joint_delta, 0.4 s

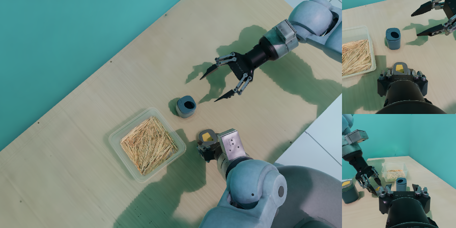R joints -42 55 11 58 18 15 -68, 493 -179 104, 29 88 -38, 95 -32 -1, 73. L joints 4 -74 73 -89 -106 19 -56, 406 -84 24, 36 -19 -91, -47 -88 0, 53. Camera 449 38 756, 12 -14 -98, -76 -65 0

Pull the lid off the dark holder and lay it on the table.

R496480498515522497498501 L505496504510506498508477
